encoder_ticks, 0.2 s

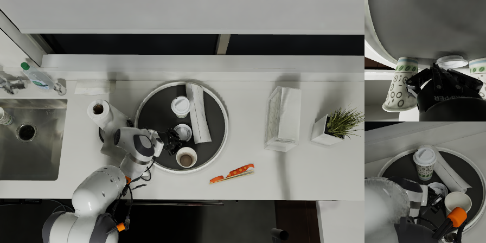R joints 19 38 -28 -108 -59 142 123, 652 -201 46, 17 -75 -64, 98 21 0, 3. Camera 359 -236 1389, 28 4 -96, 12 -99 0
2262,2477,1734,817,1379,3658,3452,3

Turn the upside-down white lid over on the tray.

2262,2454,1740,812,1392,3648,3436,0
